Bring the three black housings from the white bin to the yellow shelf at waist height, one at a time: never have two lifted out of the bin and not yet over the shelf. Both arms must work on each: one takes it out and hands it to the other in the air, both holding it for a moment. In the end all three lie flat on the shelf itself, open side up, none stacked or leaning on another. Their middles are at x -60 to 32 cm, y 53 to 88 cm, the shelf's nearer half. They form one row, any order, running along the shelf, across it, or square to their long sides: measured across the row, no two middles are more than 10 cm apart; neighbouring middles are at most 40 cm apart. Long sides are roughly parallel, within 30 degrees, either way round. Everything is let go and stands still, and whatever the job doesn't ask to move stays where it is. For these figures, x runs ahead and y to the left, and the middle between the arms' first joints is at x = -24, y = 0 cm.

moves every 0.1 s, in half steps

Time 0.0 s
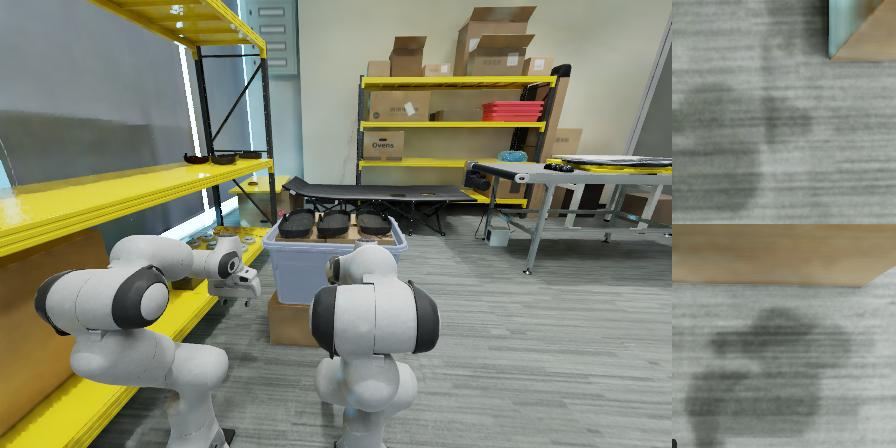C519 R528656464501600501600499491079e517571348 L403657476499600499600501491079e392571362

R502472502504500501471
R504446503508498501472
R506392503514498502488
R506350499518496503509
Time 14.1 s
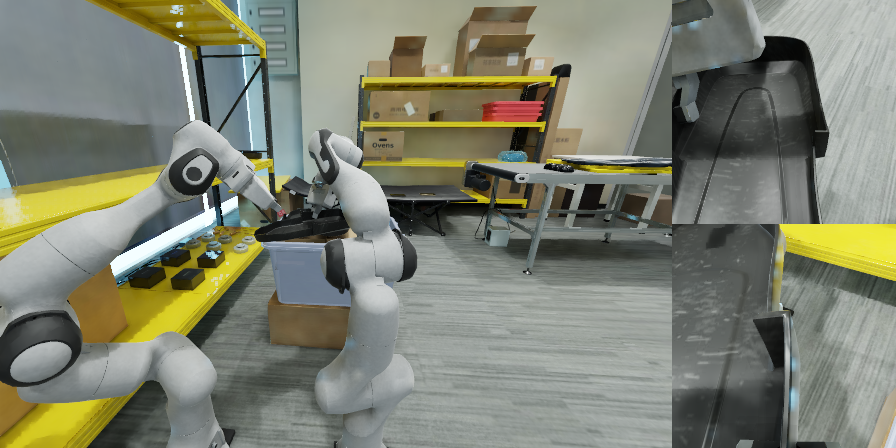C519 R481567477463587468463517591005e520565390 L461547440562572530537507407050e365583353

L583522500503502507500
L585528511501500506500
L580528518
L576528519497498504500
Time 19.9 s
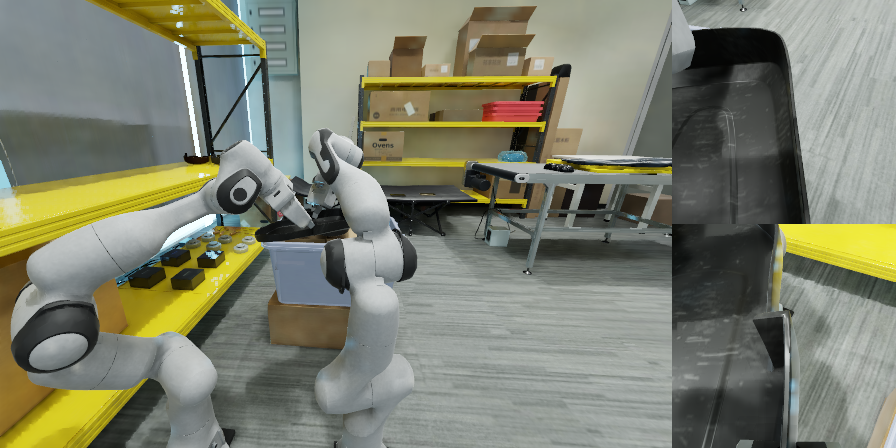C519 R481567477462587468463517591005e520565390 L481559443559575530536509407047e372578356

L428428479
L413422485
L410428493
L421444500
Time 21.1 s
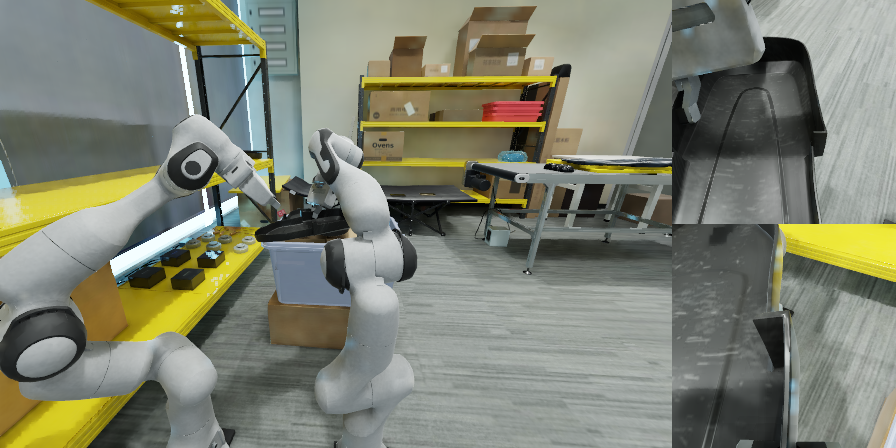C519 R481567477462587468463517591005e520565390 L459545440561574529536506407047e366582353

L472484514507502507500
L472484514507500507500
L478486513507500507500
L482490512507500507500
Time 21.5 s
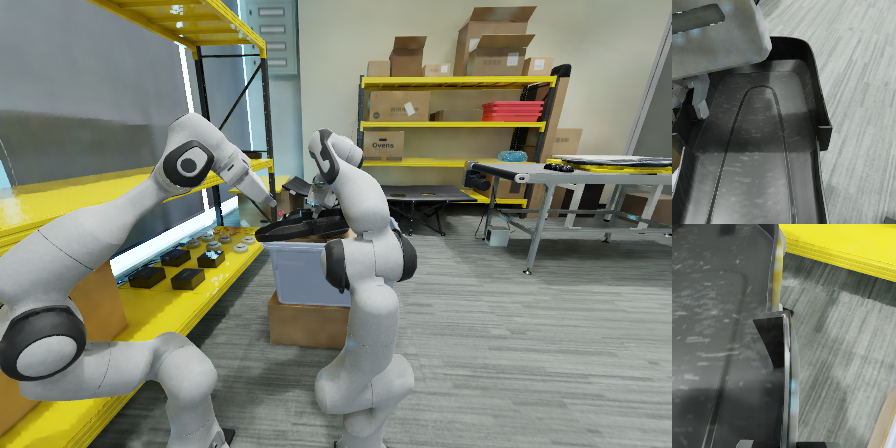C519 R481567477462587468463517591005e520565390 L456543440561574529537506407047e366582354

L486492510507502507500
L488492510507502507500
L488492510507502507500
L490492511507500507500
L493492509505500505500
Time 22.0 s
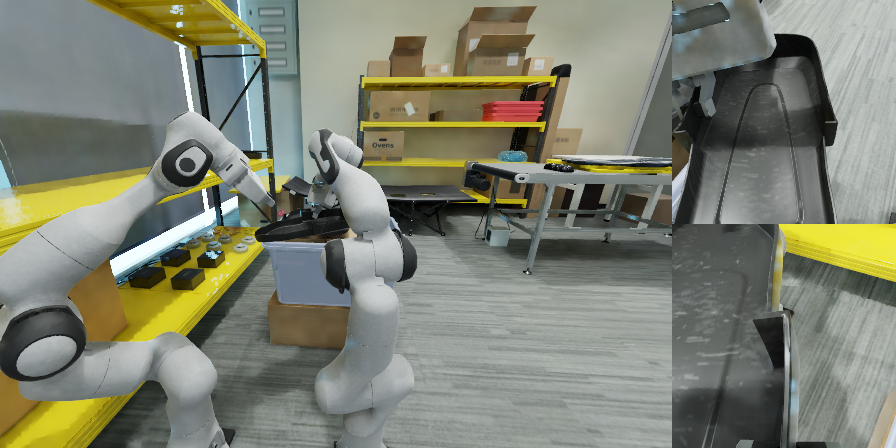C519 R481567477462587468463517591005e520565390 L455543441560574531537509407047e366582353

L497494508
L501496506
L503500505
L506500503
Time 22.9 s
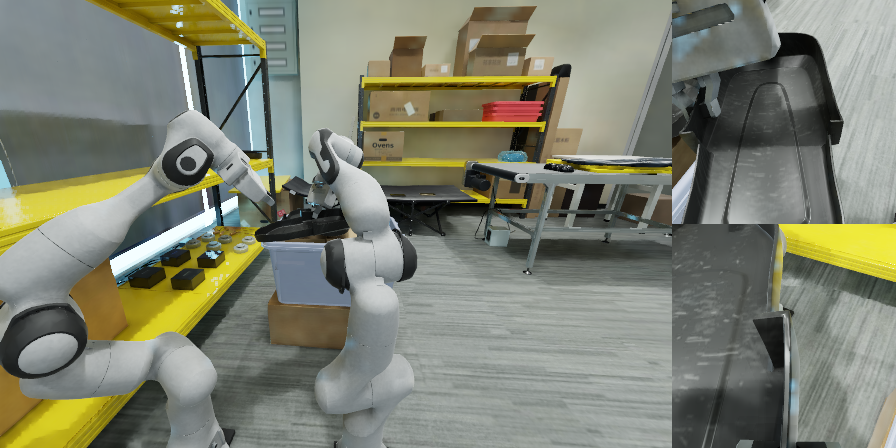C519 R481567477462587468463517591005e520565390 L455543442559575531536510407047e366581354

hold
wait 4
L514510498
L531518498499500496500
L555534496499498494500
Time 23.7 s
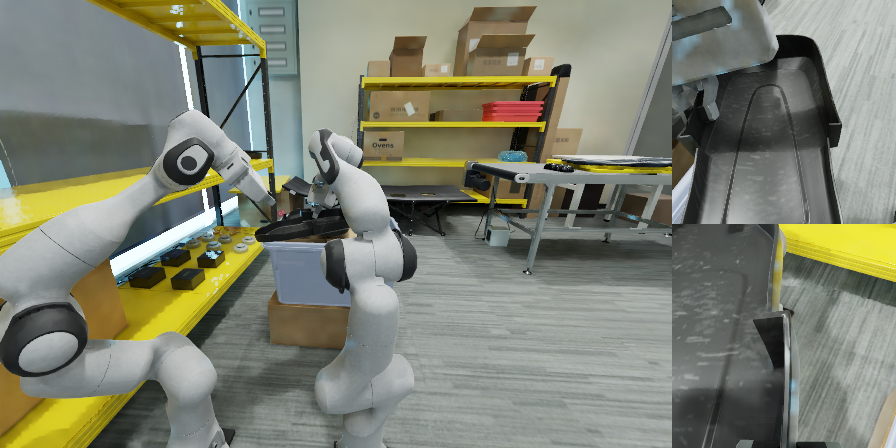C519 R481567477462587468463517591005e520565390 L456543442559574531535510407047e366581355

L578548495499498490500
L578550491498496490500
L582554490496496487500
L582556490494496485500
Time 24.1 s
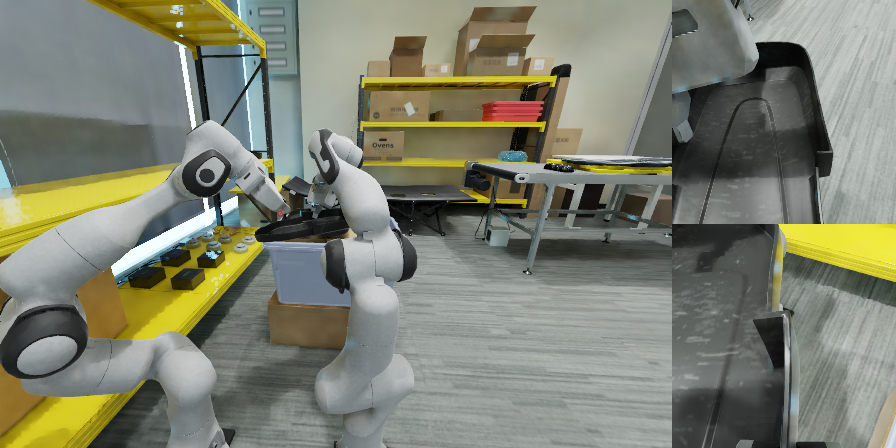C519 R481567477462587468463517591005e520565390 L467548442561573532536511407047e367580355

L570548492494496485500
L569554496494496487500
L564554501496496489500
L560554503496496489500
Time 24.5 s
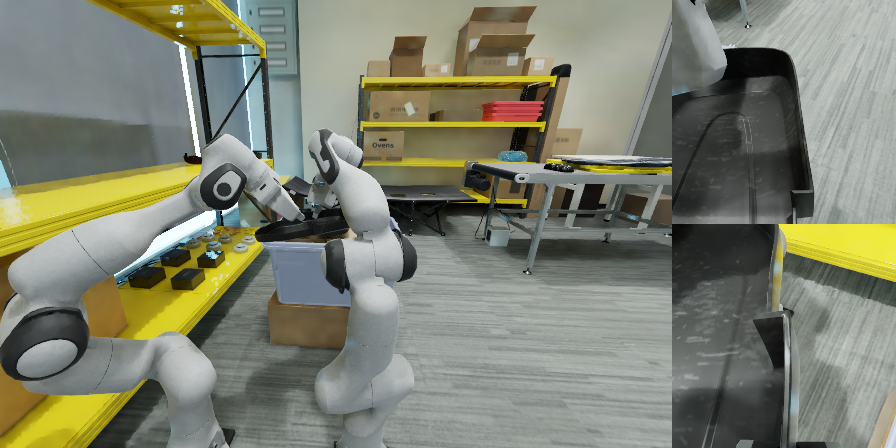C519 R481567477462587468463517591005e520565390 L476554441563571532536510407047e368580355

L546544503496496489500
L538540504493496491500
L529534506493496491500
L527532506493496491500
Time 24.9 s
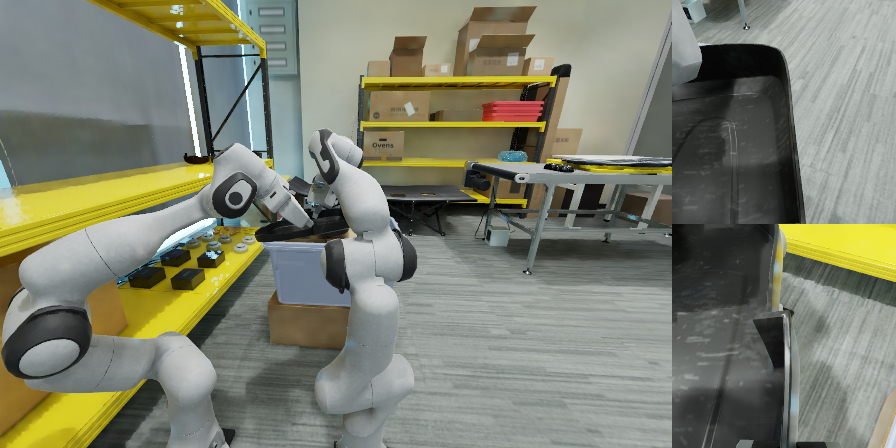C519 R481567477462587468463517591005e520565390 L482559443564570532536510407047e370579355

L527530506495496491500
L526530504495496493500
L520524501495496493500
L518524503495496493500
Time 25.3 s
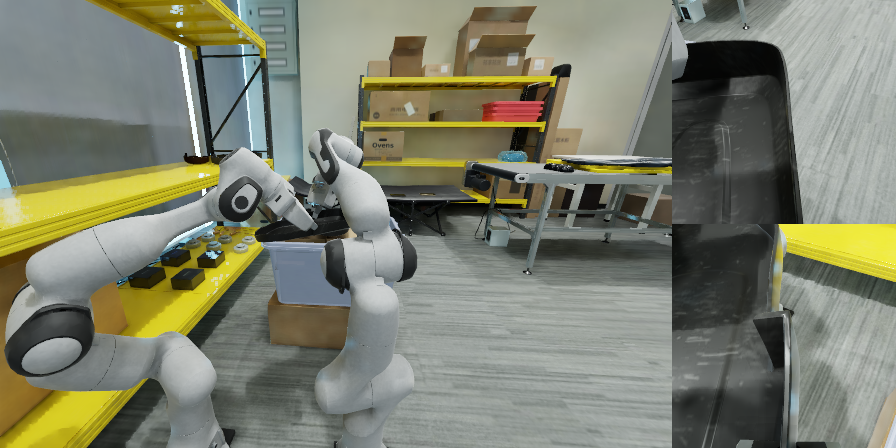C519 R481567477462587468463517591005e520565390 L484561443564570532536510407047e370578356

L516524504495496491500
L518526505493496491500
L518526505493496493500
L514522502495496493500
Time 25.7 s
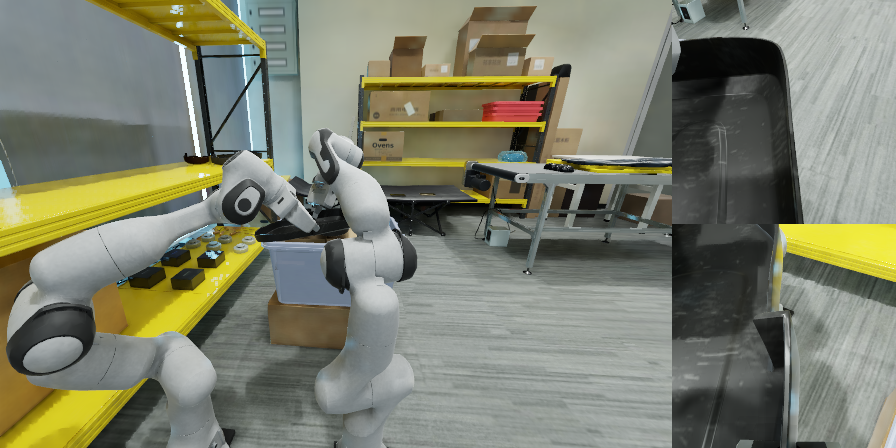C519 R481567477462587468463517591005e520565390 L486563444564570532537509407047e371578356

L512518502495496493500
L508514499495496493460
L506514499495496493460
L506512499495496493465
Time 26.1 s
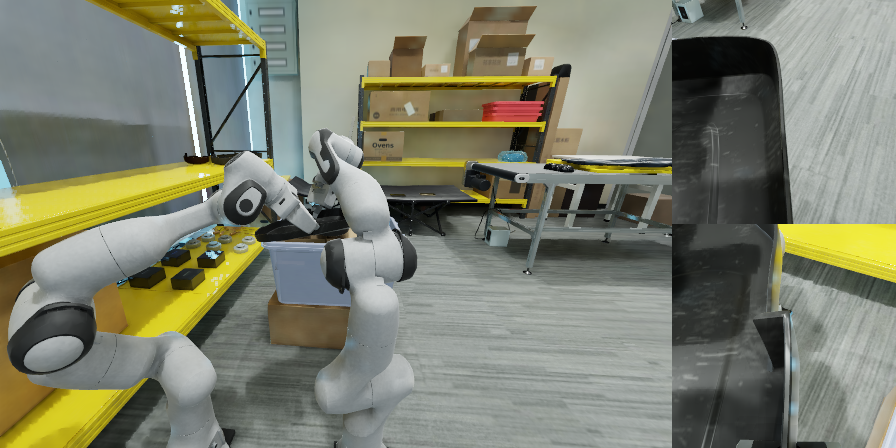C519 R481567477462587469463517591005e520565390 L487563444564570532536509407014e371578356

L504512503495496493486
L501512504497496493486
L499512504499496496487
L495510503
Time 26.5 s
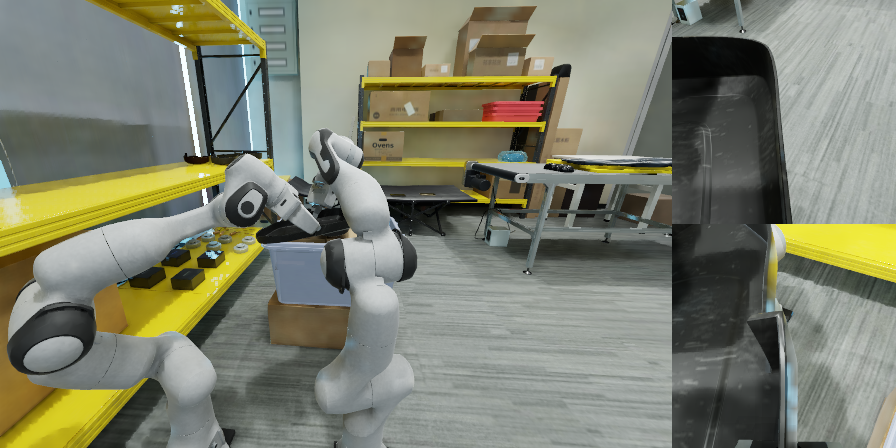C519 R481567477462587468463517591006e520565390 L488564444566569531537506407013e371578356

L493506503
L490502502
L490500502
L490500502
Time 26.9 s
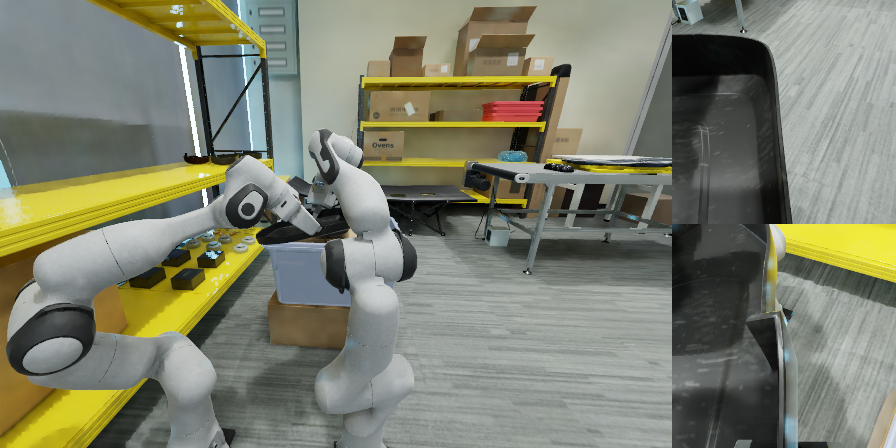C519 R481567477462587468463517591006e520565390 L488565444566568531538506408013e371578356

L492500503
L493498505
L493498505
L495498503
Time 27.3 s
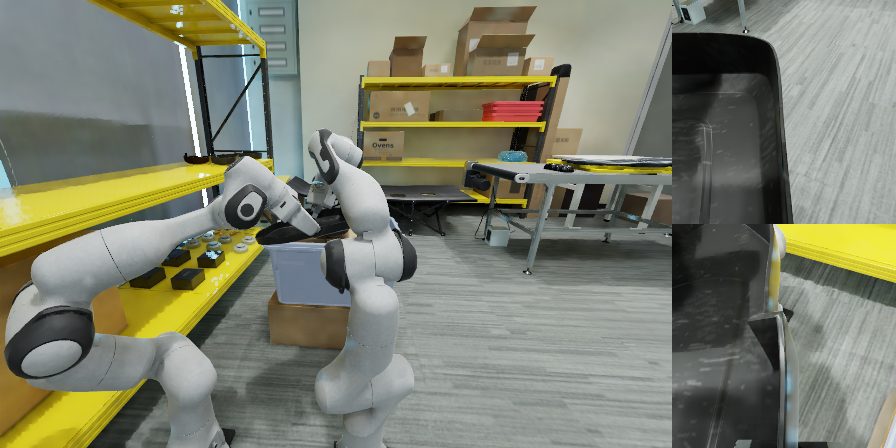C519 R480567477462587468463517591007e520565390 L487565444566568532538506408013e371578355

L497498504
L497498504
L497496504
R502500500500500500540 L499496504
R502500500500500500540 L499496504
R502500500500500500538 L499496504
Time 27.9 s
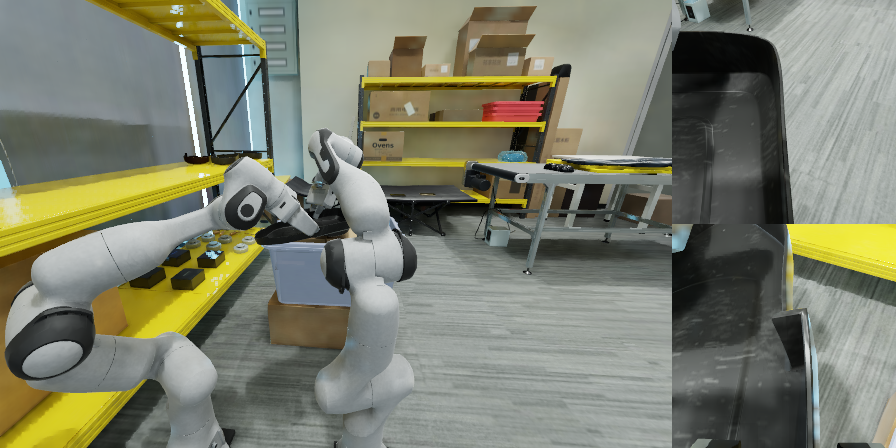C519 R481567476463587468462518591042e520565390 L486566445565569533540506409013e371579355

R501500504500500500516 L505492495
R501500504 L508490489
R501500504 L508490489
R501500504 L508490489
R510480512506500503500 L508492489
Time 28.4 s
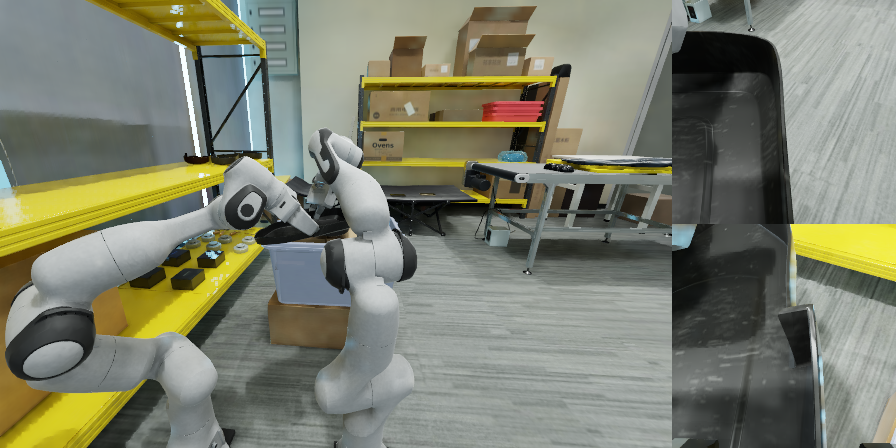C519 R481566476463587468463518591050e520565391 L486565445565568533540506408013e372579354

R517458521511500506500 L505494493
R534426543519508509500 L503498496
R547404568523516509500
R547424590517532507500 L475496492500498502490
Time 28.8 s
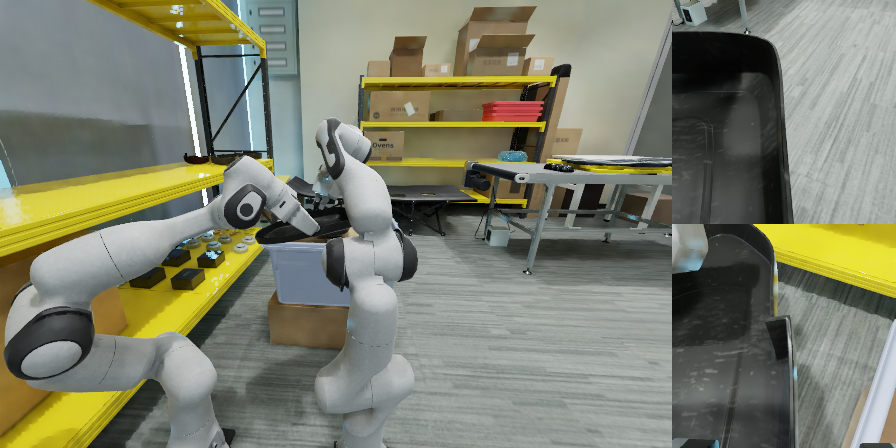C519 R486556480457588479468507595050e521565393 L487565444566568532538506408013e371579354

R541454607509548505500 L450492484498494502490
R529486616504558503500 L399478473498486502490
R521502618501562504500 L356464464500476500490
R517508604499564504500 L326444476500464500490
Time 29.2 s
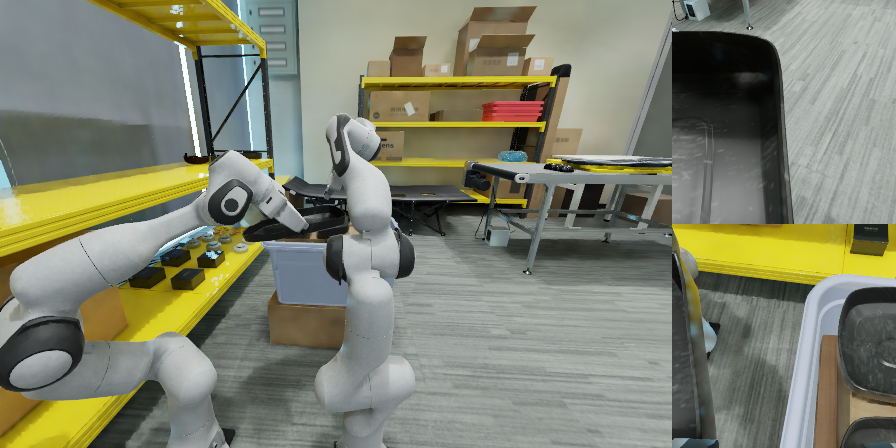C519 R492552495452587495498504600050e521566399 L476561441564569533541506409013e367583350

R517508587499564504500 L314434489500452502490
R518512569498566502500 L320422512500444502490
R520520556498566502500 L335414532497438504490
R522530542496566499500 L350406546495436503490
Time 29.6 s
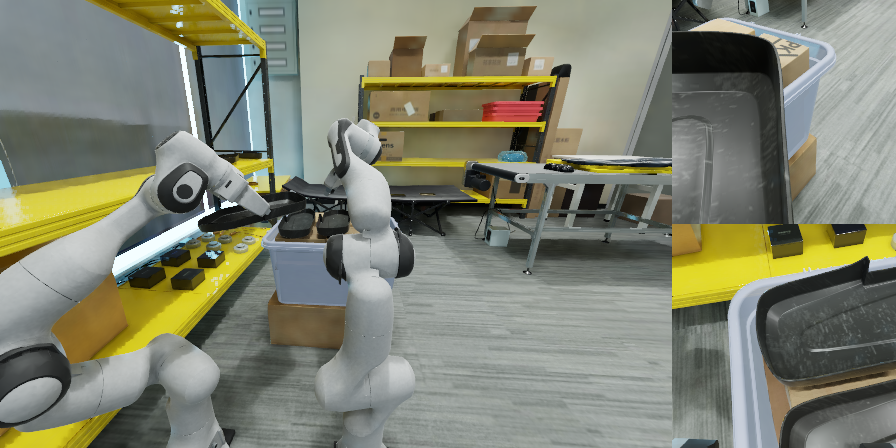C519 R494552506449585511531506595050e521566399 L448549440555568548560506421013e366591341

R524538528494566497500 L356402556493434503490
R522540515495566495500 L360398560493434503490
R519540509495566495500 L361396564492434503490
R517542509497566495500 L357398562492434503490
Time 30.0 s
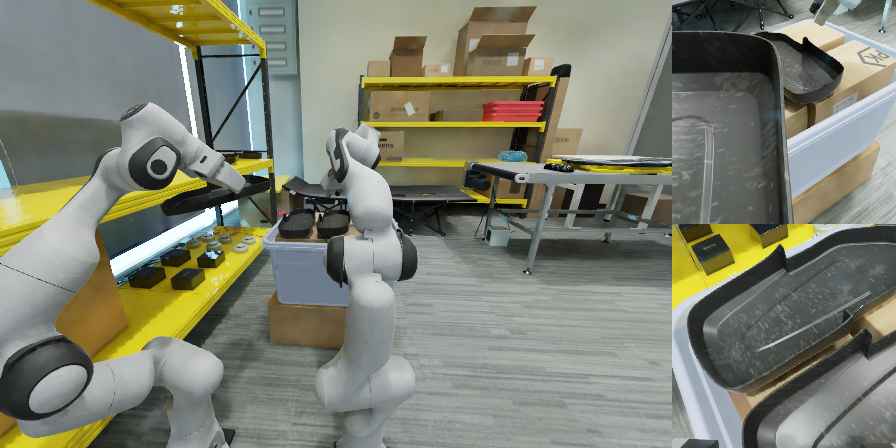C519 R498555512454585524562511578050e522565394 L426535445539569561581506441013e374588340

R519542509497566495500 L354400559492432503490
R521544511497568495500 L343412548492428501490
R521544511497568495500 L337420535492424501490
R520544513497566495500 L330438517494420499490
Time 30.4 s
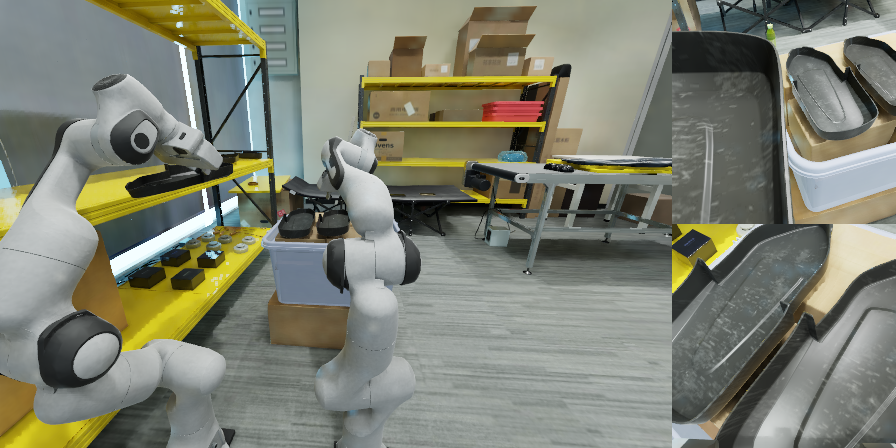C519 R500559516463586536585515551050e521565388 L402523450517570569595506470013e382583344

R520542513499566496500 L326450502494418499490
R520540513499566496500 L322466490496416497490
R522538513501566496500 L321476480496416497490
R521536511501560494500 L320484471496416497490
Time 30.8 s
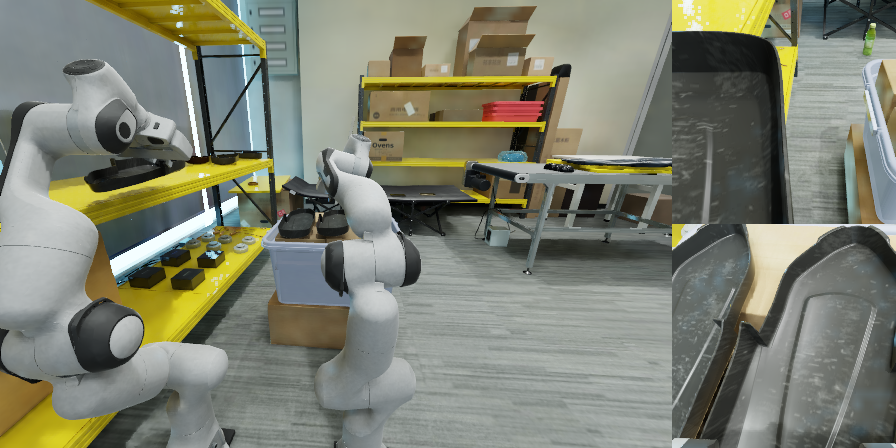C519 R503563520475586544597519518050e521565386 L375518447491571570600506507013e389580346

R519534509501556494500 L321488467496416497490
R516528504501544494500 L324488458496418497490
R512524502503536492500 L327488450498418498490
R508516497503522490500 L333488437498418498490
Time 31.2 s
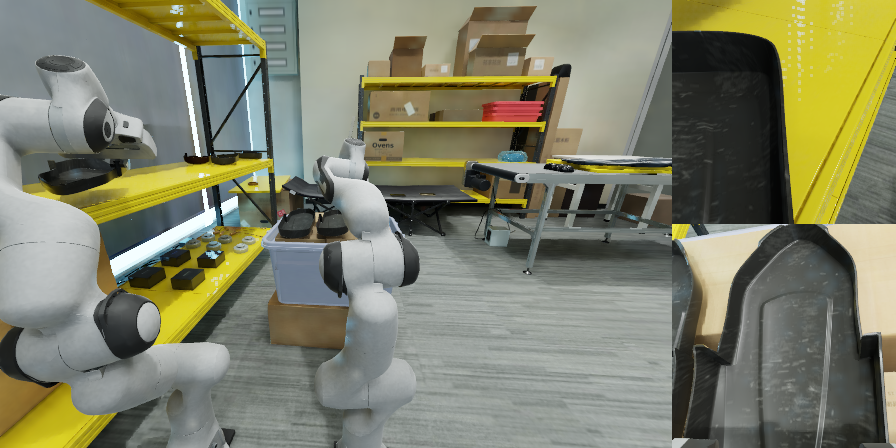C519 R505566522483587547598521496050e520564385 L351518440469571563592505539013e395579346

R505512495503512490500 L339488426498420498490
R503508492503504490500 L345486412498422500490
R503508492506502489500 L351486403498424500490
R503508492506502489500 L359486390500428500490
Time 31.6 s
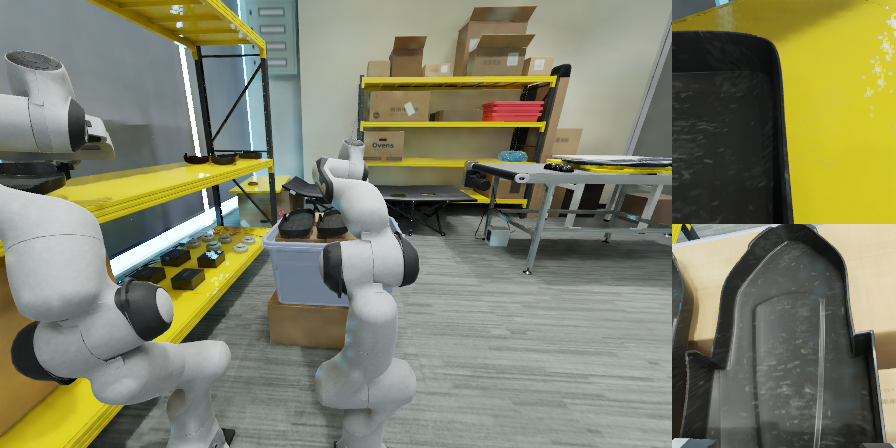C519 R505567522485587548597521491050e520564385 L325518424448572546569505572013e399577349

R501508492504502488500 L366486383500430500490
R499508490503500490500 L375486374500434500490
R499506492503500494500 L380486369500436502490
R503502496 L382484365500436502490
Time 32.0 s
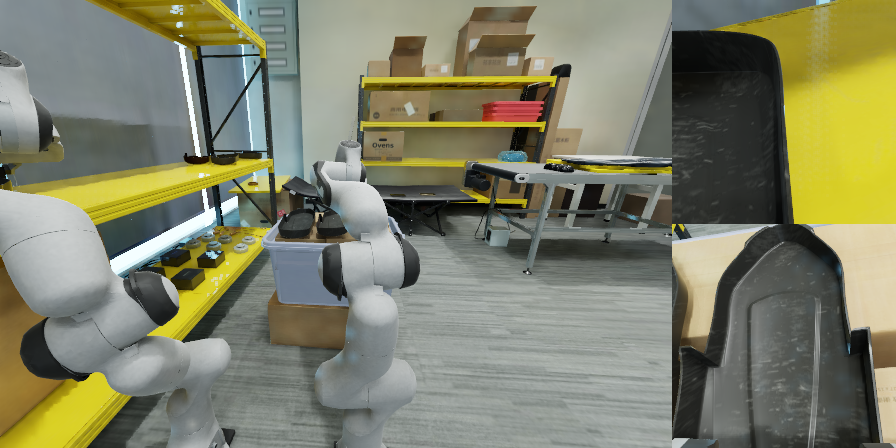C519 R505568521489586550598517491050e519564383 L307518403437573529546505589013e401576352

R504502499 L384484366500436502490
L393490377500440502490
R501500504 L401498388498444502490
R499498504 L427514422498456502490
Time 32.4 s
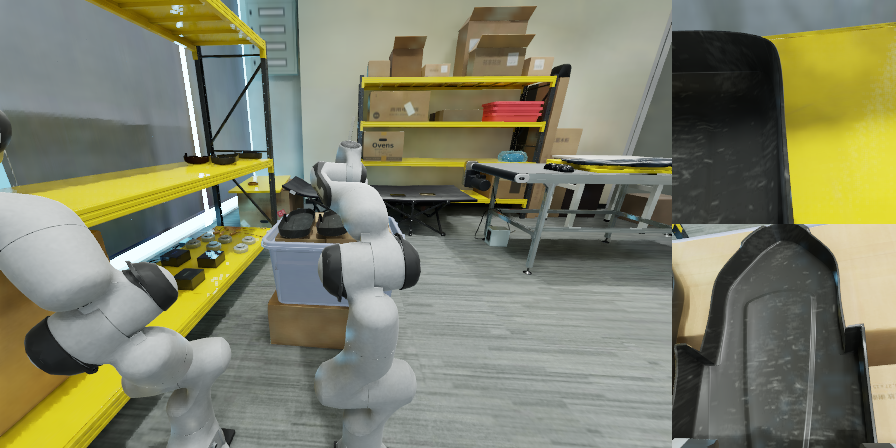C519 R506568520490586550598517491050e519564382 L292520383433573514524504597013e400574355

R499498504 L449528450497466504490
R499498504 L471520478497476504490
R499498504 L485514494497482504490
R499498504 L492508499497488504490
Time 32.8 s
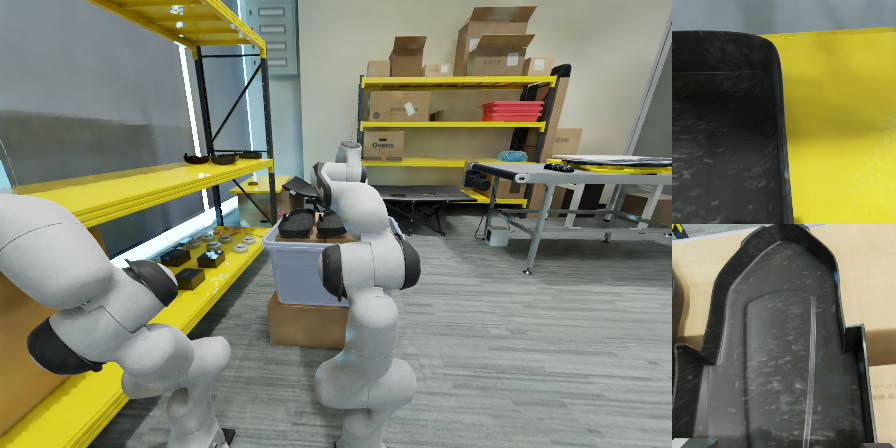C519 R506568520490586550598517491050e519564382 L288522379432573508516504599013e400574355

R499498504 L494504501497490504490
R499498504 L494502501497490504490
R499498504 L494502501497490504490
R499498504 L498502502500492502490
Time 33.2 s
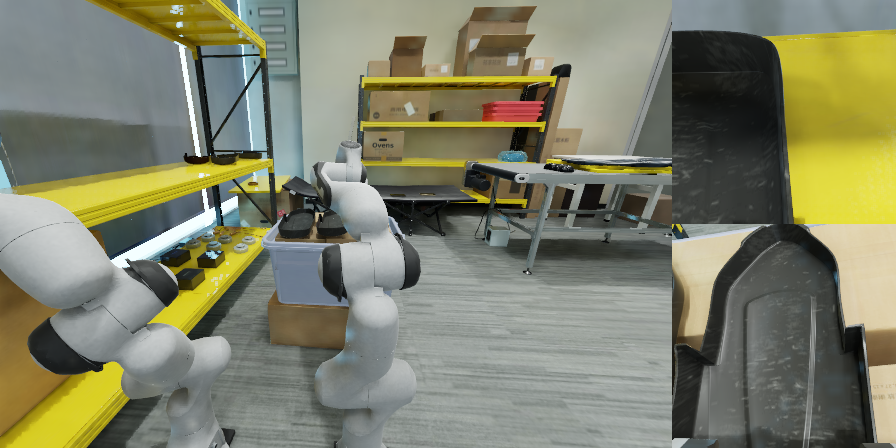C519 R506568520490586550598517491050e519564382 L287523379431572506513505599013e400574356

R499498504 L500502502500494502490
R499498504
R499498504
R499498504
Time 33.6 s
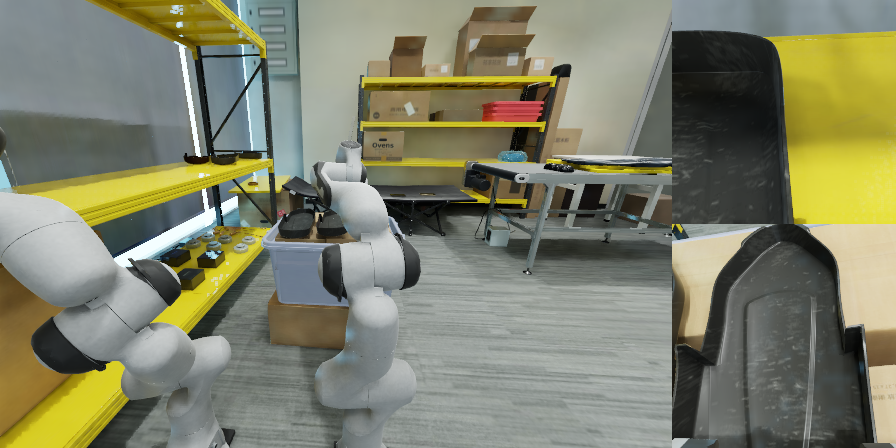C519 R506568520490586550598517491050e519564382 L287523379430572504511505599013e401574356

R499500504
R499500504
R499502504
R497502504
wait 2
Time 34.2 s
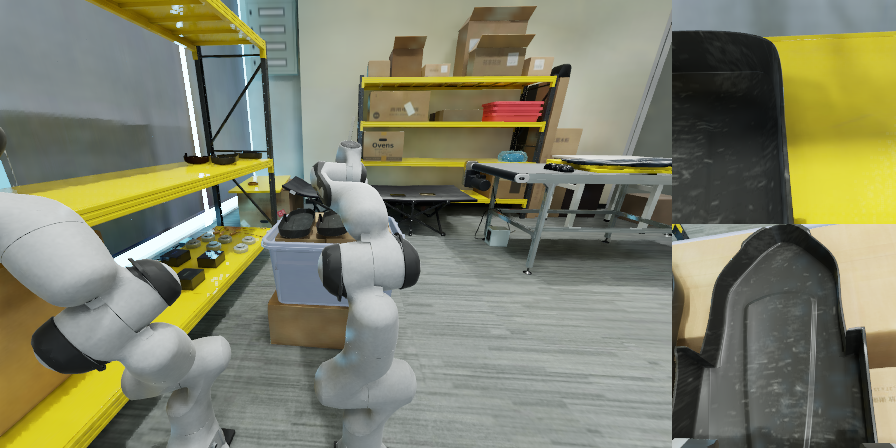C519 R506568521490586550598517491050e519564382 L287523379430572504511505599013e401574356

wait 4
L500504500
L500510500
L500516500
L500522500
L500528500
L502530498
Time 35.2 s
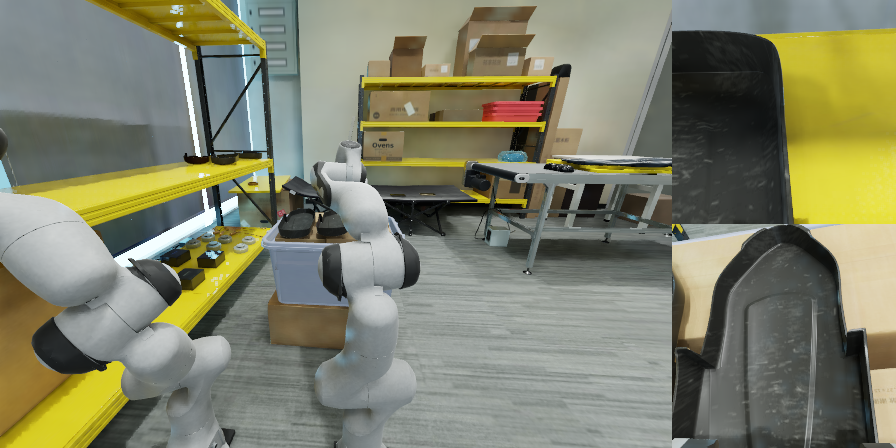C519 R506568521490586550598517491050e519564383 L286524380431572503510505599013e402574356

L505530497
L507530495
L509530495
L511530496
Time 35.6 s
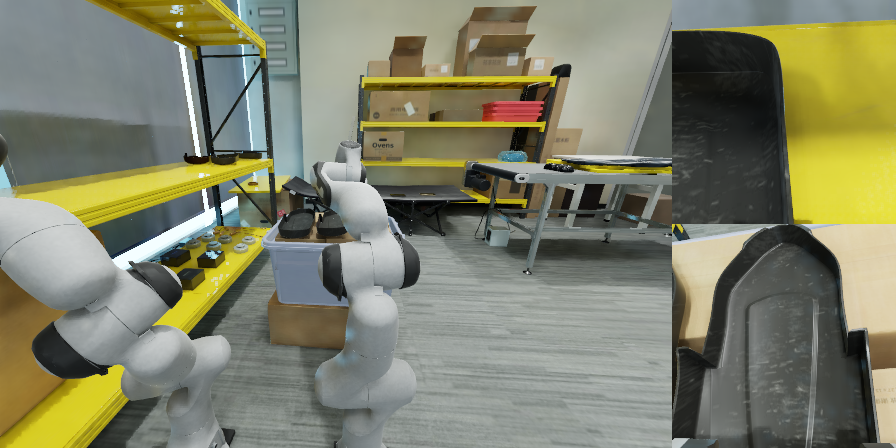C519 R505568521490586550598517491050e519564383 L286527379431572503510505599013e403575354

L510530498
L512528498
L512528500
L512528500
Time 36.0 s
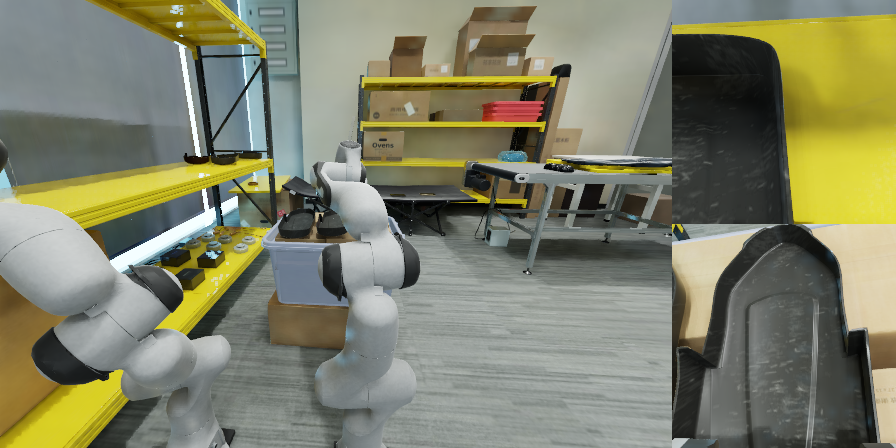C519 R505568521490586550598517491050e519564383 L286529379430571503510506599013e404576353

L512534500
L500500500500500500490
hold
hold
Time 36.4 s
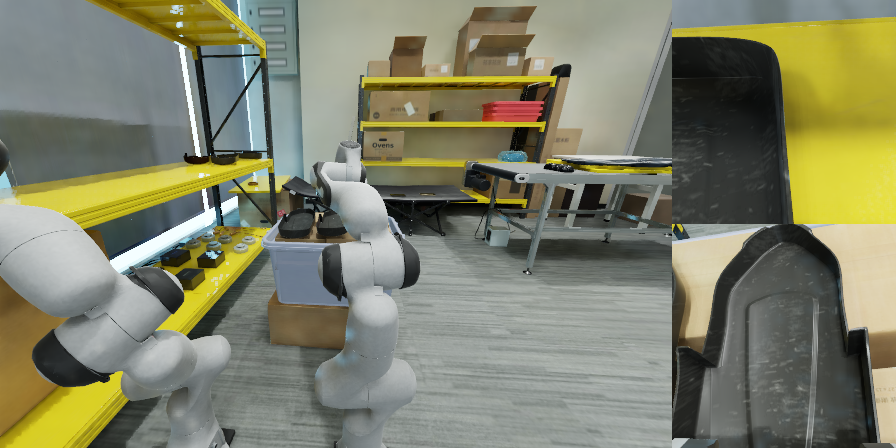C519 R505568521490586550598517491050e519564383 L286529379429571503510506599013e405576352

hold
R514510502500500498500 L500500500500500500530
R525522506 L500500500500500500530
R545542513501500492500 L500500500500500500528
R562562519501500490500 L500500500500500500507
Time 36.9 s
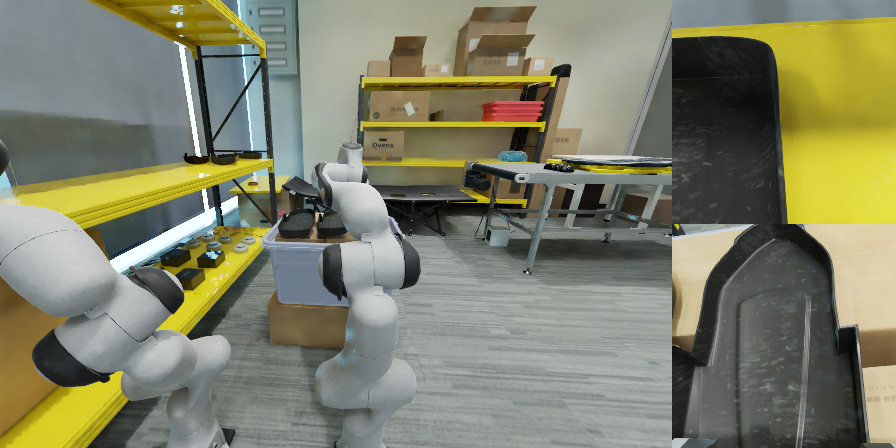C519 R507569521490586549598517491050e520564383 L286529379429571503510506599044e405576352

R558558521503500490500
R555568526503500490500 L510488499
R550574532504500488500 L520478499
R540564528505500491500 L522476499
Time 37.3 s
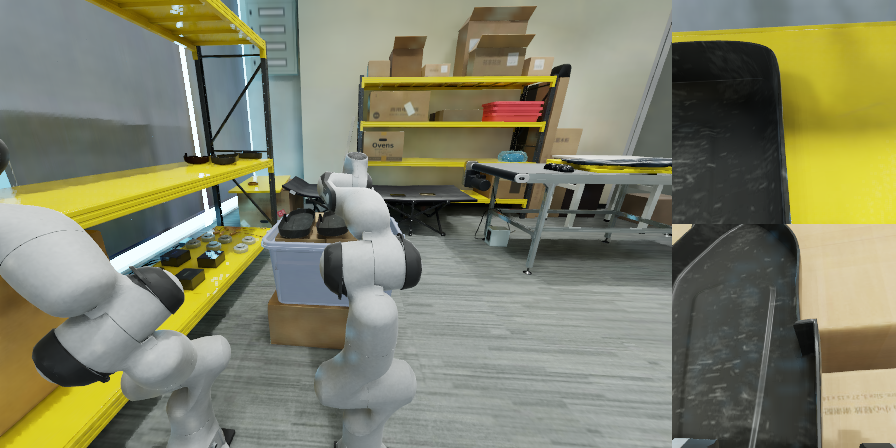C519 R514579525492587549599514491050e520564383 L286528379429570503510506599044e405576352

R530562531503500490500 L540460500
R524554528503500492500 L549452499
R521546525503500492500 L551450499
R517536523505500495500 L546452501
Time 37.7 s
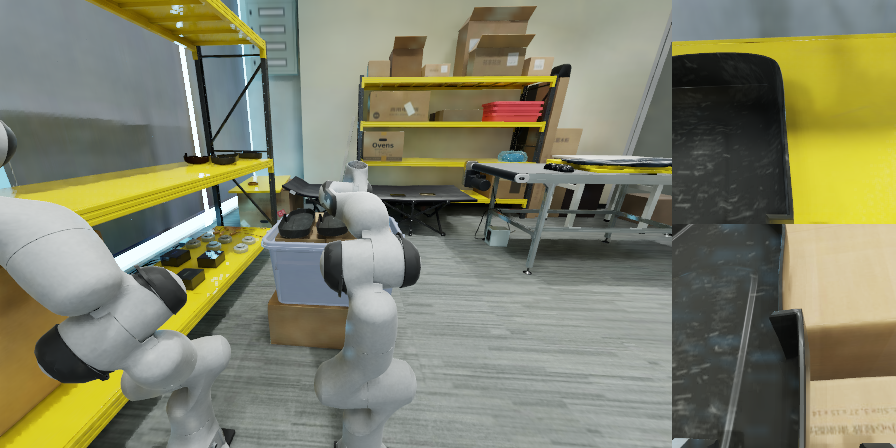C519 R515586529493587549599513491050e520564385 L293521378428569504510505599044e405576353

R517528519505500495500 L538460502
R516522515505500495500 L530466502
R517518511505500495500 L524472504497502495500
R517516509503500494500 L518478505497504495500
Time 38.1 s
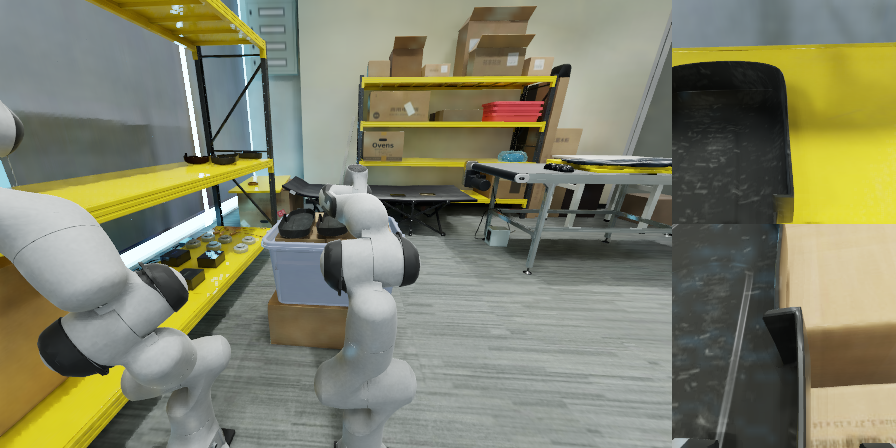C519 R516589530494587549599513491050e520565386 L298516377428569503508504600044e405575355

R517512509503500494500 L516482504497504495500
R515510506503500494500 L516484504497506495500
R515510506503500494500 L518486505497506495500
R515508506505500495500 L518484505497506495500
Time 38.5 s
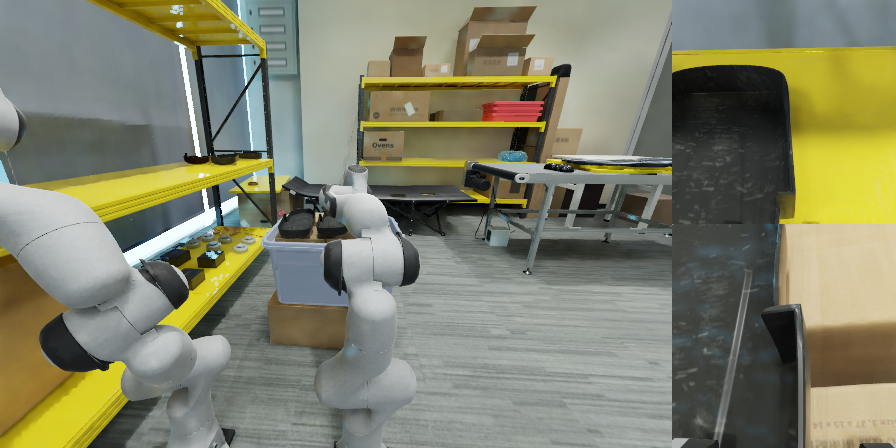C519 R516589530494587549599512491050e520565386 L299514377428569502507504600044e405574356

R515508506505500495500 L517486507497506495500
R513508506503500496460 L513490506497506495500
R510506503501500496460 L509494507497508495500
R504502501500500498465 L507498507497508495500
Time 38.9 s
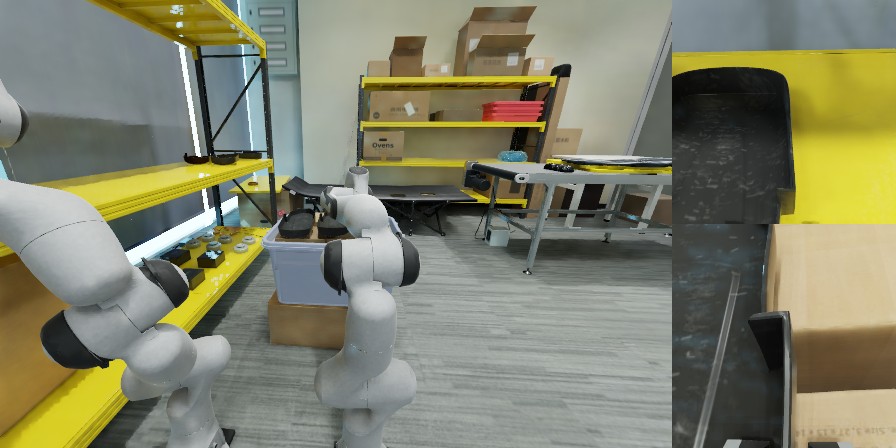C519 R518590531495586550599511491010e520565387 L300513377428569502507504600044e404574357

R500500500500500500486 L505500507497508495500
R498500500500500500493 L505500507497508495500
R498500500500500500493 L505500507497508495500
R498500500500500500493 L503500505497506495500
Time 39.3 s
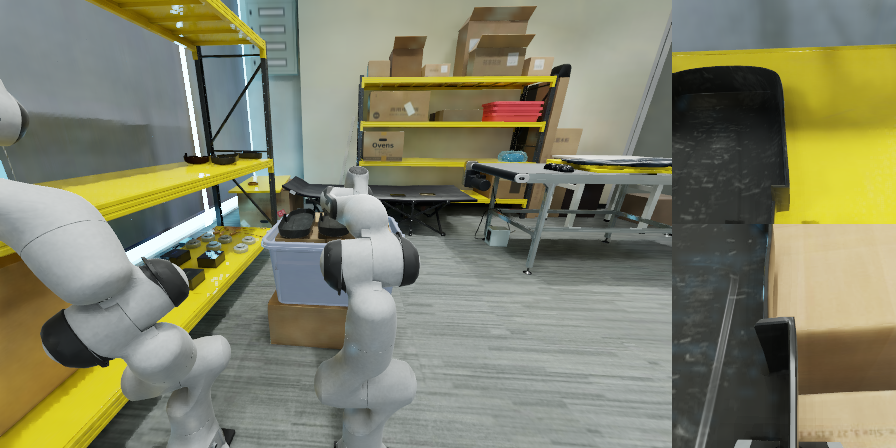C519 R518590531496586550599510491007e520565387 L301513378429570504510505599044e404573358

hold
hold
hold
hold
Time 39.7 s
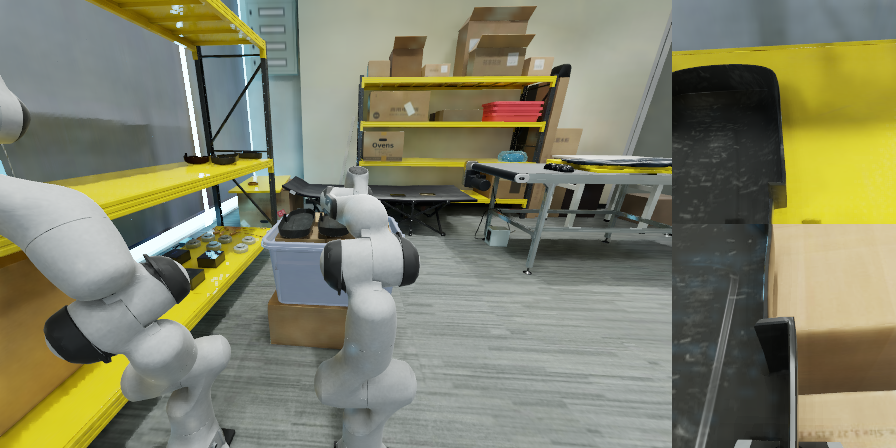C519 R518590531496586551599510491007e520565387 L301512378430571503511506599044e404573359

hold
hold
hold
hold
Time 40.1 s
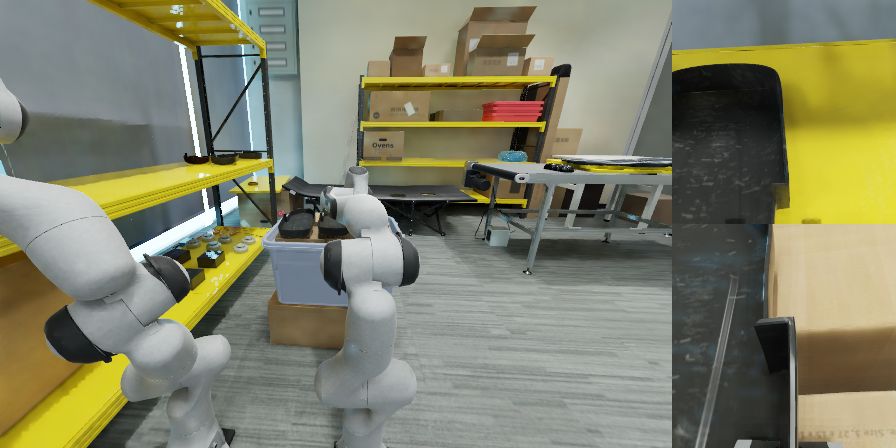C519 R518590531496586551599510491007e520565387 L301513378430571503511506599044e404572359

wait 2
R501476496 L519500523500508500507
R503450492 L536502546500516500507
R504400484 L570504589500532500507
R507356477500498500494 L597506624500542500500
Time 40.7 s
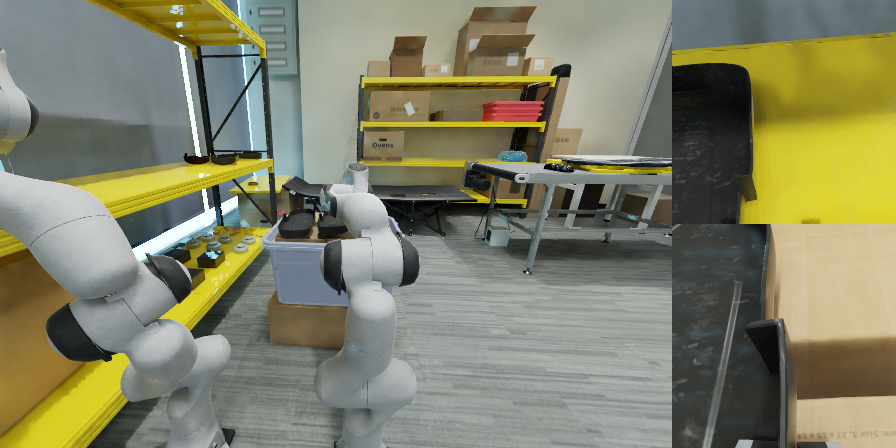C519 R517585530496586551599510491006e520565387 L305512386431572509519506598048e405572359

R498340461500482502494 L616512643500552500500
R489340450500466502494 L626518648500556500500
R474386442497448504494 L626522644500558500500
R463430438497436508494 L627526640500558500500
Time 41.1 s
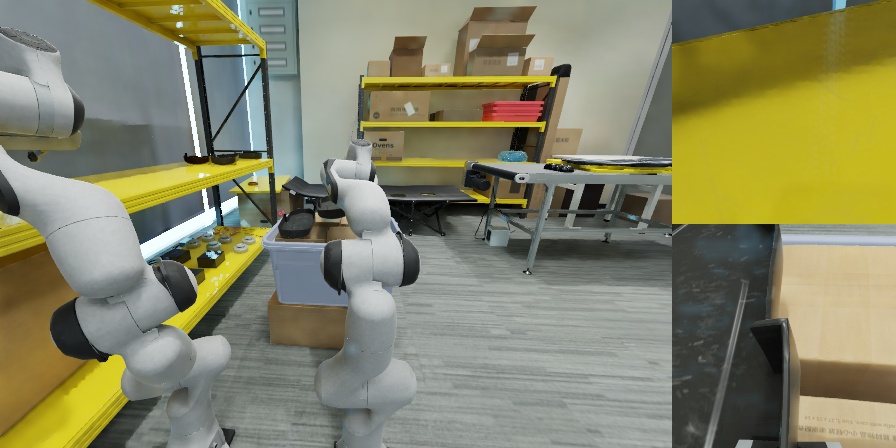C519 R516566524490587549599507508006e520565386 L322511409436573526544506590048e407573359

R453466434497430510494 L625526638500558500500
R447484432496426512494 L627526638500558500500
R442488427496426512494 L630526634500560500500
R440488424498424512494 L634526631500562500500
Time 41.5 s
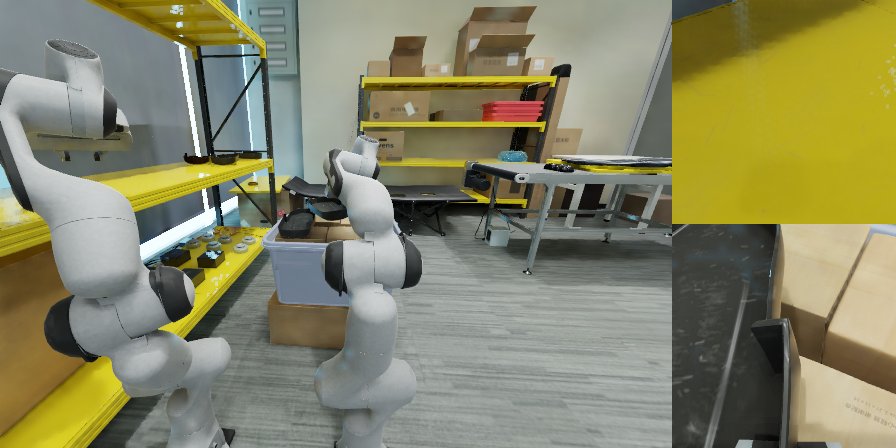C519 R511565517476588541592508537006e521564385 L337513429446574541565506575048e406573357

R441486420498424512494 L642528622500566502500
R441486419498424512494 L647530615502568502500
R443486419498424514494 L655534598502572502500
R443484419496424514494 L664538583504576503500
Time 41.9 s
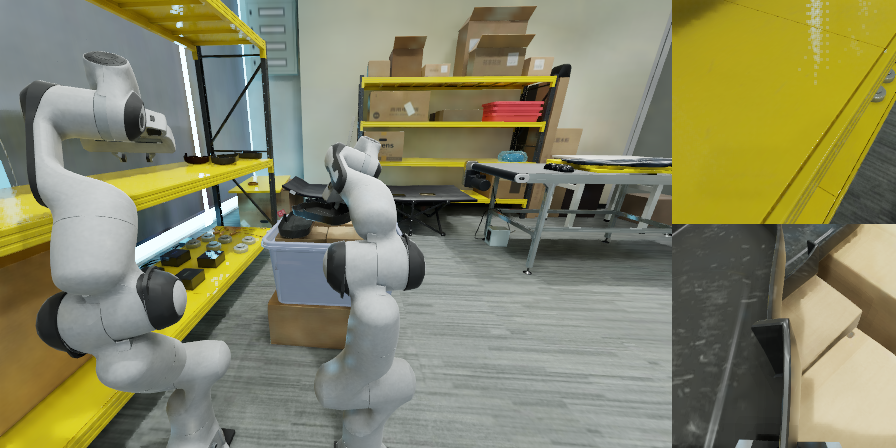C519 R503567507461589525569510571006e522564383 L361516451467575557589506544048e401574357

R443482421496424512494 L667542557504578503500
R443478423498424512494 L668548537506578503500
R442476425498424512494 L668554513506578503500
R442476427496424512494 L666558496506578503500
